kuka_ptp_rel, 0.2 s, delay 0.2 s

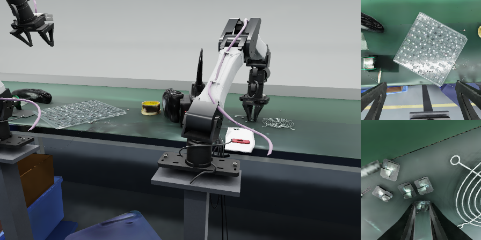R joints -17 141 116 -66 0 2, 451 -443 13, -1 1 -100, -31 -95 -1, 18. L joints 12 75 91 -80 7 11, 275 349 300, 46 -2 -89, -1 -100 2, 90. Camera -577 -409 337, 92 23 -32, 25 -97 0

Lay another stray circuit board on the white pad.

R: PTP_REL {A1 -0.13, A2 -3.50, A3 -2.09, A4 -1.22, A5 -0.02, A6 1.94}
R: GRIP(3.7)
